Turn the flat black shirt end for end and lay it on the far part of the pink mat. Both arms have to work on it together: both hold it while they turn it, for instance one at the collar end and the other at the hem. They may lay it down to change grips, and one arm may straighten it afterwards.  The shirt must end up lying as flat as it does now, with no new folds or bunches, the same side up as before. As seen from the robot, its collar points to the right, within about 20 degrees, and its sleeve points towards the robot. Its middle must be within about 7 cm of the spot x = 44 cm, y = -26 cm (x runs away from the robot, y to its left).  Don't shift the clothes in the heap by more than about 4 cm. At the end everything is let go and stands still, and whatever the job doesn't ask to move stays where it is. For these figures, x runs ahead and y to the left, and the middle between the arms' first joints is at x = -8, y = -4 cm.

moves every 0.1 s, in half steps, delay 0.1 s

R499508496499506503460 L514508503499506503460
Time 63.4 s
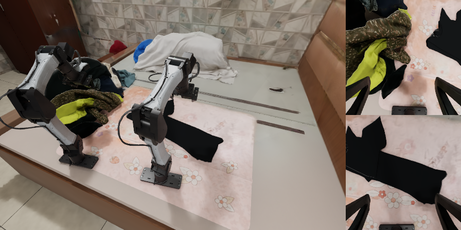C540 R515614420509589544597502477098 L380615448508590543598501480098

R500516493498514504460 L525516505499514503460
R498526487497524507469 L539524508499524506469
R499528484500534507487 L548528511499532510487
R497528481501542509494 L554532512499542513494
R497528481501548509500 L552538513498546516500
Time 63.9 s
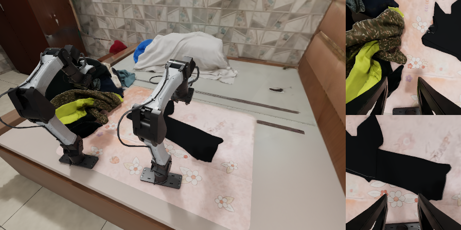C540 R514620419509591540594505467046 L386619449511591540595502469046

R498530479501552512500 L549540513499548517500
R499532481501554512500 L549540513499550517500
R501532483501554512500 L545538511499552517500
R501530483499556510500 L544538512499552517500
R502530484499556510500 L541538511499554517500
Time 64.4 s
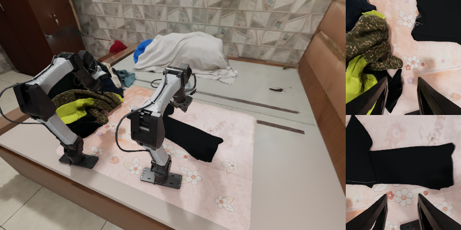C540 R513628415512593534580511441046 L396627451515593533581508442046

R502530484501556509500 L543538510501554516500
R503530483501556509500 L543538510500556514500
R503530483501556509500 L542538508500556514500
R503530486501556509500 L540540509500556514500
R501532487501556509500 L542540508500556514500
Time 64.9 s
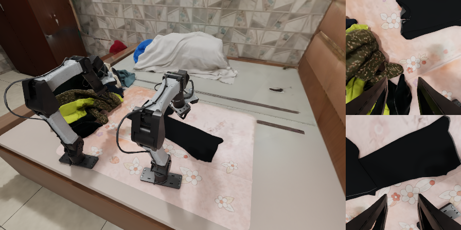C540 R513636412514596526555514418046 L403635453516595527557513419046

R501532487501556509500 L542540508500556514500
R503534486499556510500 L542540506500556514500
R503536486499554510500 L540542507498556516500
R501538487499554510500 L539542508498556516500
R502542489497554509500 L538542511500556514500
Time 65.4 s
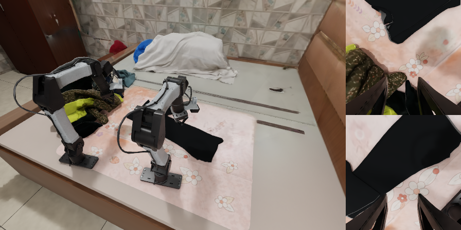C540 R512643409513597519525515404046 L411644454515597518526514404046

R504542488497556509500 L538538511502556513500
R504546488497556509500 L538536511503556512500
R504546488497556509500 L539538512501556512500
R504548488495556511500 L538540513501556512500
R502550489496556512500 L540540517502556511500
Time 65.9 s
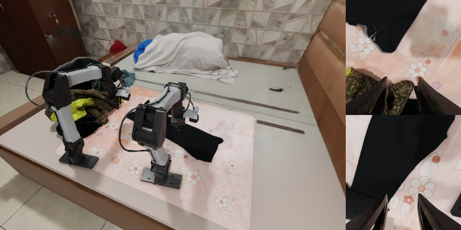C540 R511651407511599513496513401046 L416652454512599511496511401046

R503554486496556512500 L542536520505558511500
R500556486497556514500 L545536521505558511500
R498558487496554515500 L545540521506556508500
R498558487496552512500 L543540522506552508500
R498544489497540509500 L534526518506542506500
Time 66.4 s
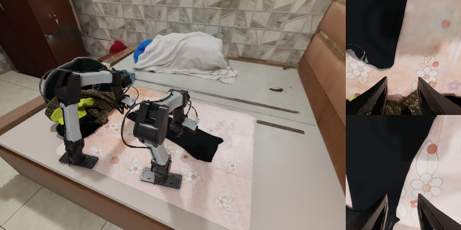C540 R511663405506600507461508408046 L423664456505600503460505409046

R498538489497530507500 L529522519505532504500
R500534493499524506500 L528516520506524501500
R501534490498520504500 L527516518507520500500
R501530490498516504500 L527514516507516500500
R502524492498512504500 L523512513504514499500
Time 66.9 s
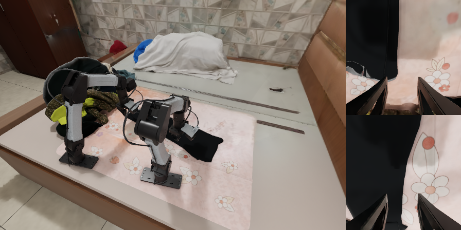C540 R510670404503600505447506415046 L426671457503600503445504416046

R502522492498512504500 L520516508503512501500
R501522494497510502500 L519516511503512501500
R500522493498510501500 L520514508503512501500
R500522493498510501500 L520514508503510501500
R500516493498508501500 L516510509503508501500
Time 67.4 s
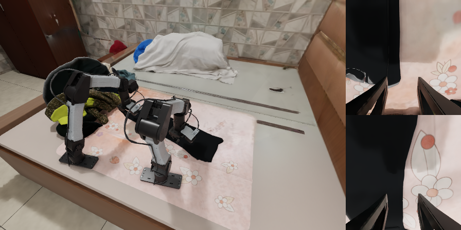C540 R510673404501600504443504418046 L428673458502600503442503419046

R501510494498506501500 L513504508503506501500
R502506496 L513500508503506498500
R502506496 L513500508503506498500
R502506496 L513500508503506498500
R502506496 L512500507
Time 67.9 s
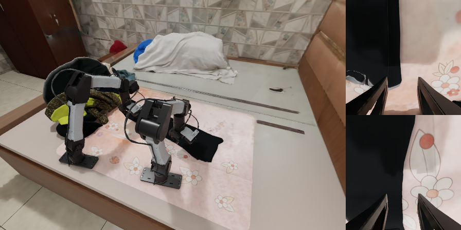C540 R510674403501600504442504419046 L429675458501600503440503420046

R502506496 L512500507
R501504497 L511498505
L507496507
L503494505
L502496503
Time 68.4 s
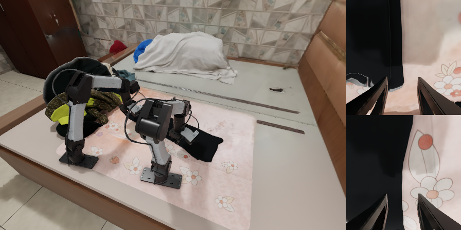C540 R510675403501600503440503420046 L430675458502600503438504421046

hold
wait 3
R508512497 L507512496
R514526493 L513526491
R512540489 L510544486
R506542491 L498556479493496504500
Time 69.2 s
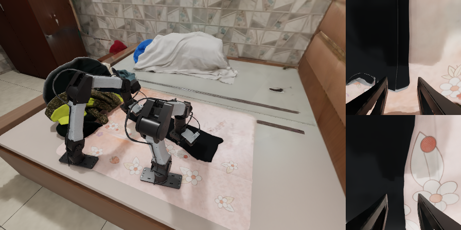C540 R512678403501600504438504421046 L433675460505600507437509423046

R501534494498494501500 L486558476490494507500
R499524496498494501500 L484548477490494507500
R501520497 L486540478492496506500
R499514498 L487532480493496504500
R499510498 L487530480493496504500
